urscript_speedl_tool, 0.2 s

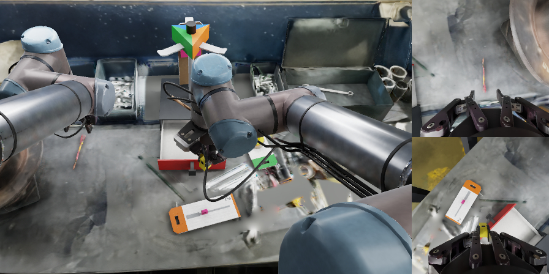R 23 751 480, 0 100 0, -73 0 69, 19. L -339 791 603, 0 100 0, -100 0 6, 60. Camera 847, 3 81 59, 100 -3 0

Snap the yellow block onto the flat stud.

speedl(in_tool([0.100, -0.125, 0.034, 0.00, 0.00, 0.76]), a=5) # right
rq_move(255) # right
speedl(in_tool([0.000, 0.000, 0.000, 0.00, 0.00, 0.00]), a=5) # left
rq_move(81) # left
